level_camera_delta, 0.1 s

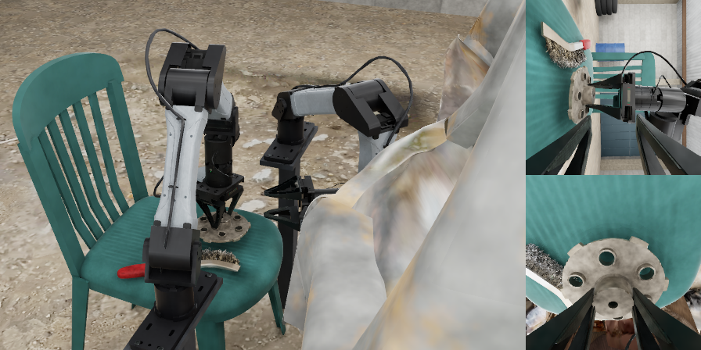R -93 840 1193, -1 100 -7, 52 7 85, 42. L 16 796 1178, -100 0 -8, 0 -100 -1, 53. Camera 1296, 0 52 85, 100 0 0

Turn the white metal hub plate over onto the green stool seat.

R510435488508500499458 L500500500500500500499
